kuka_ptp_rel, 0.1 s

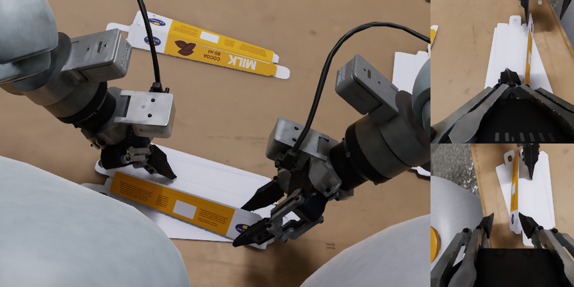R joints 19 59 -95 93 76 -22 -18, 323 34 52, -18 54 -82, 93 -19 -33, 52. L joints 16 -40 48 -78 -22 -2 48, 395 121 12, -4 -65 -76, -100 7 -1, 0. Camera -50 191 844, 51 -12 -85, 7 -98 18

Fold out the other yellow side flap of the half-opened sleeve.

R: PTP_REL {A1 0.02, A2 0.00, A3 -0.09, A4 0.12, A5 0.09, A6 0.02, A7 0.09}
R: GRIP(52.3)
